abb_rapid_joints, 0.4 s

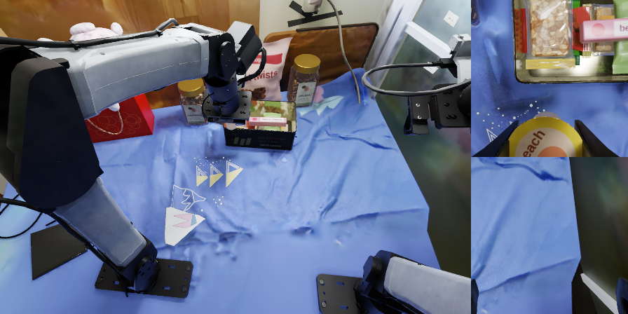R joints -19 68 78 -76 0 -17, 236 -310 237, 38 -13 -92, -6 -99 11, 98. L joints -30 96 79 -55 -10 -25, 340 73 138, 36 0 -93, -4 -100 -2, 37. Camera -76 -2 542, 60 10 -79, 10 -99 -5
T_ROB_R: MoveAbsJ [-18.5,67.8,77.8,-76.2,-0.2,-16.7], vmax, fine, tool0;
T_ROB_R: g_MoveTo 97.6;
T_ROB_L: MoveAbsJ [-29.5,95.7,79.4,-55.3,-10.3,-25.1], vmax, fine, tool0;
T_ROB_L: g_MoveTo 37.4;

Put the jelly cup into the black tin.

T_ROB_R: g_MoveTo 98.2;
T_ROB_L: MoveAbsJ [-31.7,108.6,99.9,-61.2,-11.5,-27.9], vmax, fine, tool0;
T_ROB_L: g_MoveTo 0.0;
